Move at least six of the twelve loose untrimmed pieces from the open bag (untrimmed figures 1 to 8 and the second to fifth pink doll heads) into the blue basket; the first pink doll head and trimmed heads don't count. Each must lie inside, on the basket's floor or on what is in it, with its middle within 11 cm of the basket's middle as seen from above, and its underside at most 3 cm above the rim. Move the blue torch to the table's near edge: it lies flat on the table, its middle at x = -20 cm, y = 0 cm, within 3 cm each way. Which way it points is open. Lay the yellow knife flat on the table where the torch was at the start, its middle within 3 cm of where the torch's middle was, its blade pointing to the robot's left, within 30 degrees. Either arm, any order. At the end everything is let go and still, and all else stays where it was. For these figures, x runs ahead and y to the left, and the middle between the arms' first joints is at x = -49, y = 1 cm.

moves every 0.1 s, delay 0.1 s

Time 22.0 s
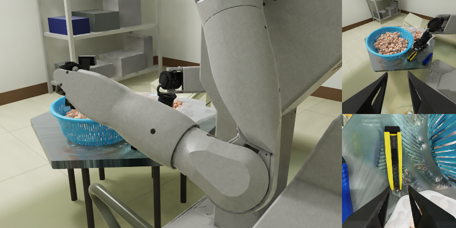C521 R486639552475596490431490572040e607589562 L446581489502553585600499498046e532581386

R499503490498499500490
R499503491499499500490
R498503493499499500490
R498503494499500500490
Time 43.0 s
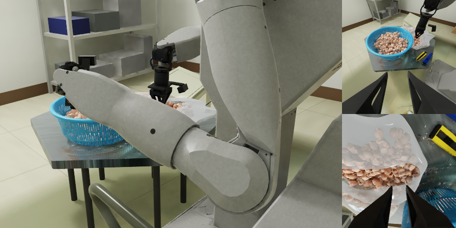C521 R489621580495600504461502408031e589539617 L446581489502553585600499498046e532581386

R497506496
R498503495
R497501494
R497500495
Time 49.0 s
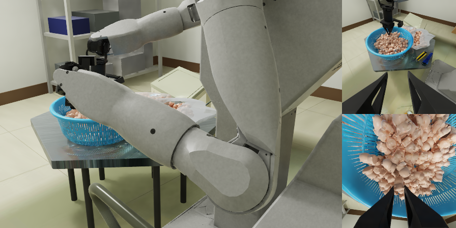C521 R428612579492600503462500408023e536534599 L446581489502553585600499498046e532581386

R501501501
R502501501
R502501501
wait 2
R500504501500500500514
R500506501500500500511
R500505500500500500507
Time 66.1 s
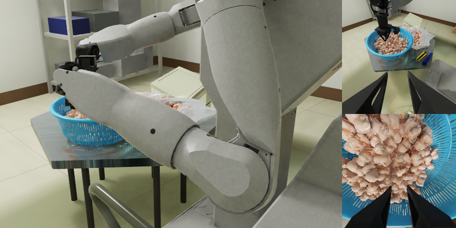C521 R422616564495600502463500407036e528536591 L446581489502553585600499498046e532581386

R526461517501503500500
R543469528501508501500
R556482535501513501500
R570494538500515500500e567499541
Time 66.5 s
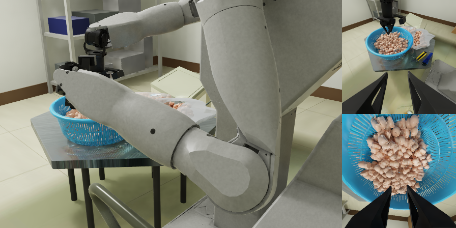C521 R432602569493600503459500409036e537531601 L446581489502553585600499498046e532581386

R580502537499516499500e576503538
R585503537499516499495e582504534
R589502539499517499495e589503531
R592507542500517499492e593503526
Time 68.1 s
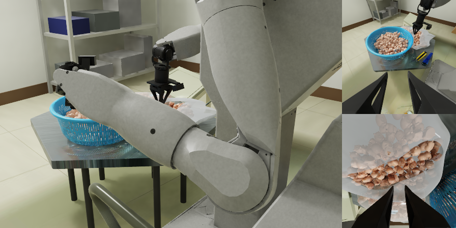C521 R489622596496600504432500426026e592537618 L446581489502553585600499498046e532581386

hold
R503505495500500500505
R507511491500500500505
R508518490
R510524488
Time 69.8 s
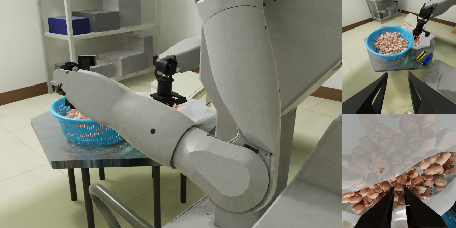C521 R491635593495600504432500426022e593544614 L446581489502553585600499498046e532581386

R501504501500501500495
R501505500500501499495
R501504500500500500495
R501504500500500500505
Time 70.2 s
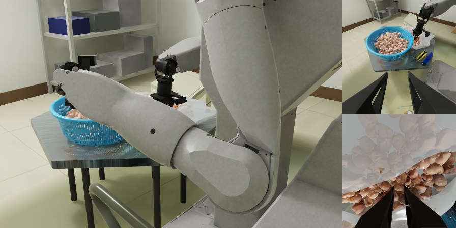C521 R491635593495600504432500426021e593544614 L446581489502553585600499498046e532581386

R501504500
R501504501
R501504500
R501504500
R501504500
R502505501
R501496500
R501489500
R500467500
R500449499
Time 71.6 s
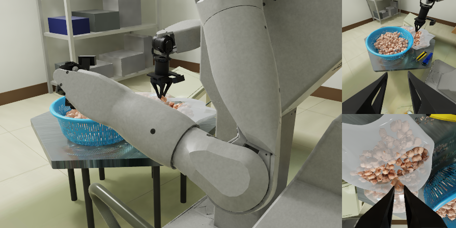C521 R488610592497600505431501427021e591536618 L446581489502553585600499498046e532581386

R441472466
R438490462
R435498465
R431500464e427504475
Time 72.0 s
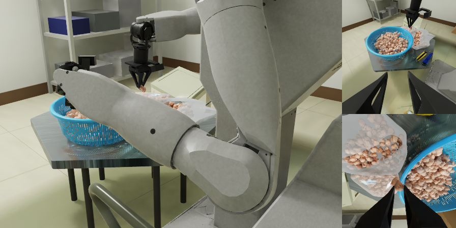C521 R467600582495600504432500427021e572537615 L446581489502553585600499498046e532581386

R428501461e424502470
R422499460e421499464
R429509463e430502461
R437521466e438506459
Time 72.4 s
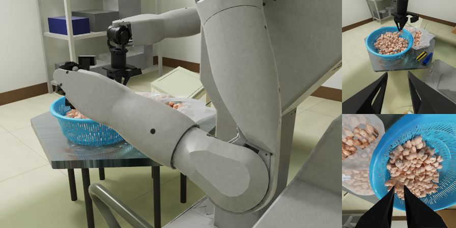C521 R447601572496600504432500427021e552539606 L446581489502553585600499498046e532581386

R456534473e456511464
R472540481e472515470
R492534488
R502523495
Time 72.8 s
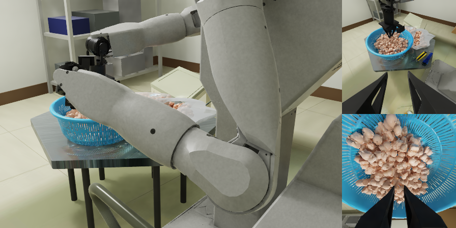C521 R432612563494600504432499426021e537542595 L446581489502553585600499498046e532581386

R502510503501501499514
R499501504501501500511
R499498503501500500507
R499499502
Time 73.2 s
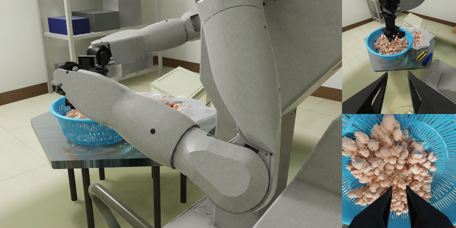C521 R433617562496600504432500426032e537544593 L446581489502553585600499498046e532581386

hold
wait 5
R502492501
R505484502
R513472505499500500508
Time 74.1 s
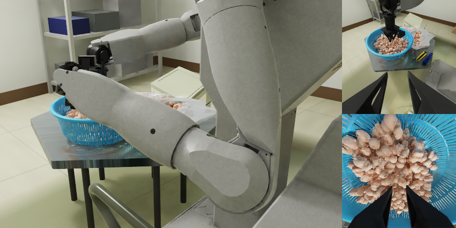C521 R433616563496600505432501426032e538544594 L446581489502553585600499498046e532581386

R521466509499500500508
R525474514501492502500
R526484515501483503500
R535493516501475504500
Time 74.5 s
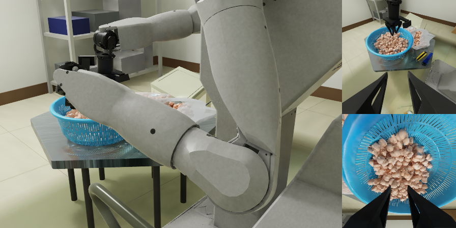C521 R440603565493600504439499421039e545539602 L446581489502553585600499498046e532581386

R543496518501471505500
R551501521502470504495
R554502524502470504495e558480531
R555501523501469504493e556464532
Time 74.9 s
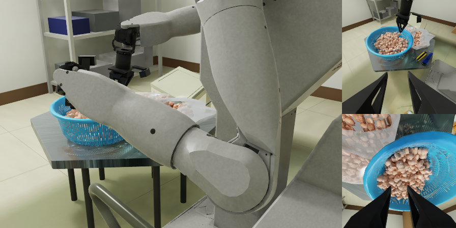C521 R454602571485599501474497403036e561534612 L446581489502553585600499498046e532581386

R557500522502468504500e550445533
R550495525503468505495e545440529
R546493526503466507500e546449523
R547500524502471504500e548468515
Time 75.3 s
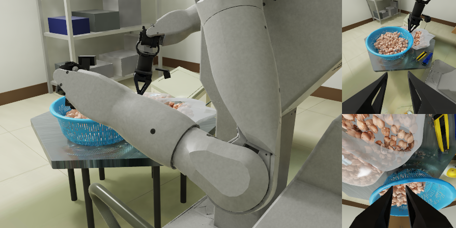C521 R470604577480598496509498400029e577523622 L446581489502553585600499498046e532581386

R550508520502477501500e549484509
R554527518501486498500e547502503
R553542519501495496500e543515498
R534541510500500494500
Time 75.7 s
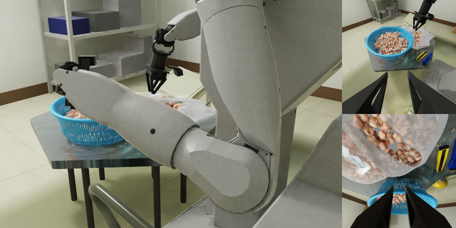C521 R483607584477597494534502406028e589517625 L446581489502553585600499498046e532581386

R518534502500501493500
R502520494500499496500e491513496
R494510495
R498509497
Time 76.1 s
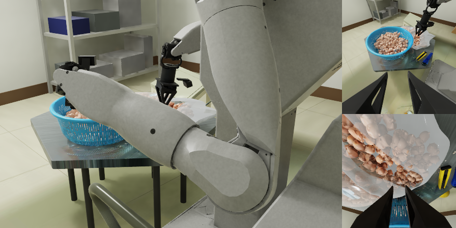C521 R491620586484599495533500406028e593522624 L446581489502553585600499498046e532581386

R501509499
R502506497e503509497
R502503497e504508497
R503503497
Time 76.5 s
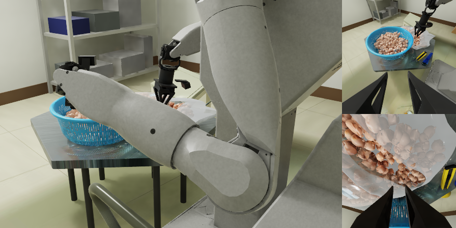C521 R489621586483598495533501406028e592524623 L446581489502553585600499498046e532581386

R504503497
R502501498
R501501498
hold
R506506501
R513511504
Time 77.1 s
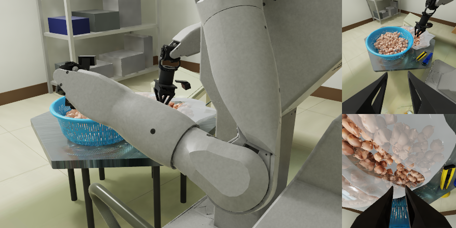C521 R490622586484599494533500406028e593525623 L446581489502553585600499498046e532581386

R515518505e517514495
R517523505e518519493
R513526501
R510524498
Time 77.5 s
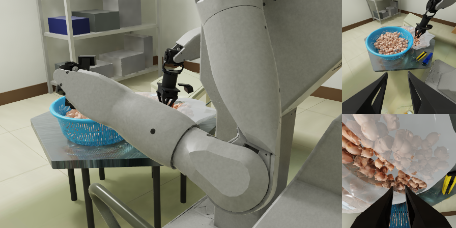C521 R493627587483598495534501406028e596529622 L446581489502553585600499498046e532581386

R502517499
R500514499e502514494
R498513497e502515493
R503516495
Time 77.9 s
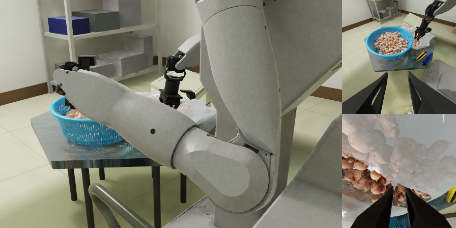C521 R494633589483598495533501406027e598532620 L446581489502553585600499498046e532581386

R506513495499500499495
R502504497499500500495
R502502497499500499491
R501502498500500500491
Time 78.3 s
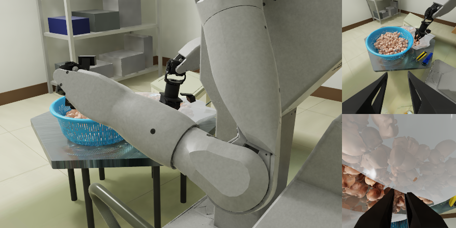C521 R495636588483598495533501406022e598535619 L446581489502553585600499498046e532581386

R501502498500500500491
R501502498499500500495
R501502498499500499495
R501501499500500499495
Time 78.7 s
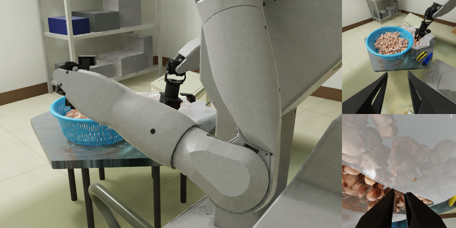C521 R495636588483598495533501406020e598535619 L446581489502553585600499498046e532581386

R501501499500500500505
hold
R501501499
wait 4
R501492499500501500500
R501484499499502501500
R498462499499504503500
R497443503499506504500
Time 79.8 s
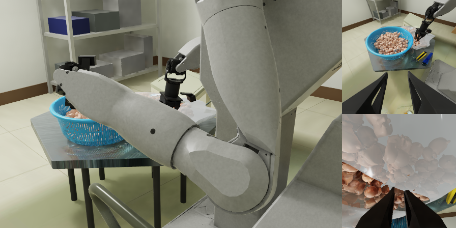C521 R495633586483598494532499405020e599534619 L446581489502553585600499498046e532581386

R486436504501510503500
R473434504502514501500
R453435498504519499500e453461514
R440434486503522497500e438475507
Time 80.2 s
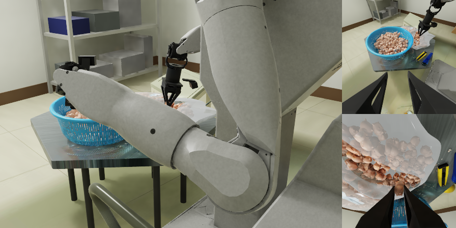C521 R495618586483598495518498402020e599525623 L446581489502553585600499498046e532581386

R424446476502515498500e422486500
R413458471501510498500e410492493
R404472469501505499500e401496485
R399481466e398498477
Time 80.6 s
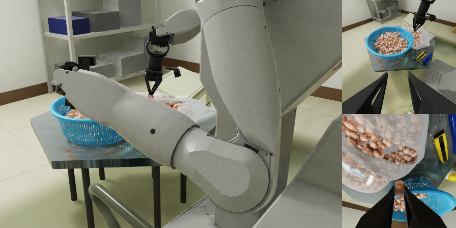C521 R477605580484599498503499400020e582521623 L446581489502553585600499498046e532581386

R394486464e395497469
R500500500500500500500
R500500500500500500500
R499498498
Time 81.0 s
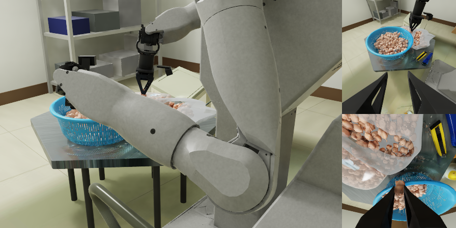C521 R472604578488599498503498400021e574520622 L446581489502553585600499498046e532581386

R499498499
R498497500
R498497501
R498498501
R498497501
R498498500
R499498501
R500491501500500500514
R500484501500500500511
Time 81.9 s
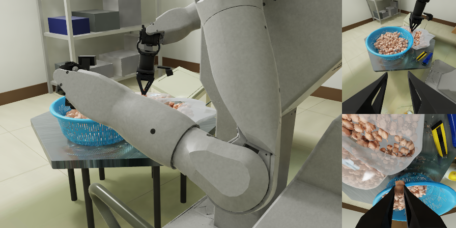C521 R473605578487599498503499400022e574520622 L446581489502553585600499498046e532581386

R490482498500500500507e487479503
R477479498e476479500
R452484494502500502500
R437492486
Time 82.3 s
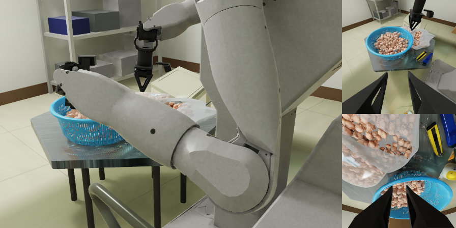C521 R469600576489599497503498400031e569515622 L446581489502553585600499498046e532581386

R429499482
R426500478e428492471
R426504478e429493466
R423506480e428492460
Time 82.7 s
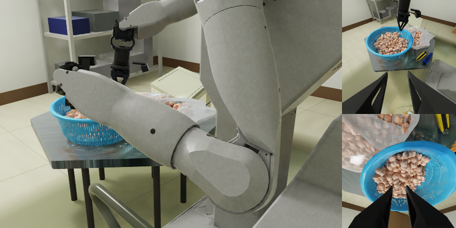C521 R448600571488599498504498400031e549513615 L446581489502553585600499498046e532581386

R435517483e441505461
R446527486e453516463
R465531490e470522472
R486530492
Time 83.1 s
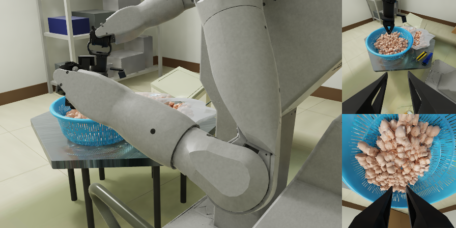C521 R427605567486599499504499400031e532514604 L446581489502553585600499498046e532581386

R500523494
R500515504
R498505507
R496497504e502505500
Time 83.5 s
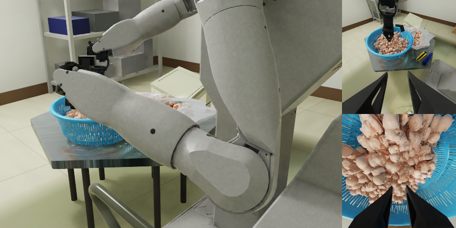C521 R428616564489599498505498400031e529521599 L446581489502553585600499498046e532581386

R497496503e503504501
R498498502
R500500505
R500501505
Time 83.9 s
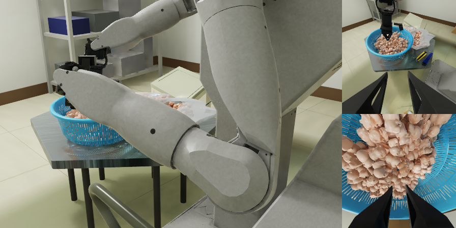C521 R426614563487599497504498400031e529521599 L446581489502553585600499498046e532581386

R499499503
hold
hold
hold
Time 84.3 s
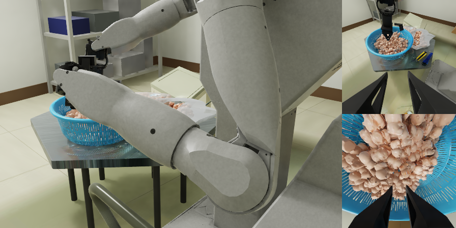C521 R426614564487599498504499400031e529521600 L446581489502553585600499498046e532581386

R503492501
R505484501
R518474501499499501511
R526464504500498502511
R544471508500493503500
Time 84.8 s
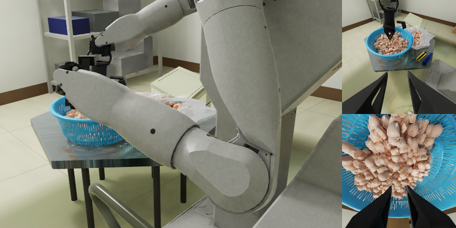C521 R432609563488599498506498400038e533518604 L446581489502553585600499498046e532581386

R558483511500488505500
R569494512499486505495e572503536
R581501509498486504495e582510534
R588503507498484505493e590510530
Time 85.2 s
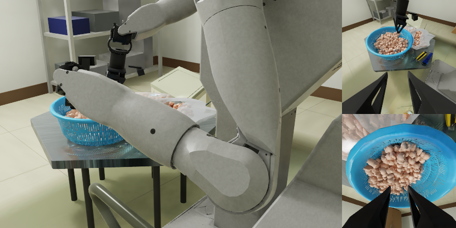C521 R448601567481598497518500402038e550512615 L446581489502553585600499498046e532581386

R596502506498482505500e599506528
R595506507499483505495e599507522
R595512507499484505500e599508516
R586529506500488502500e585518508
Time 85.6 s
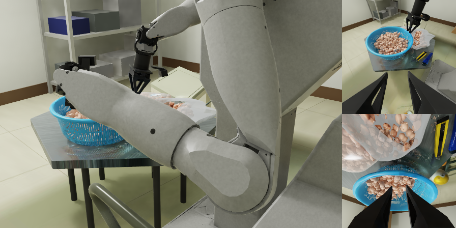C521 R469602569478597493533500406031e571515622 L446581489502553585600499498046e532581386

R575542504500492499500e569527500
R556546501501496494500e541529495
R533541497501499491500e508517496
R509526494500499495500
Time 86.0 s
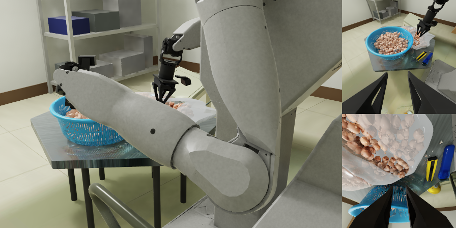C521 R492616572482598493540501408030e590521624 L446581489502553585600499498046e532581386

R492510495
R489501501
R498505500e502511496
R500504499e503510497
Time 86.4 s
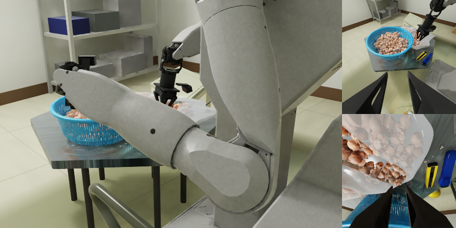C521 R491620571483598493542501409030e587524623 L446581489502553585600499498046e532581386

R503504498
R505504497
hold
hold
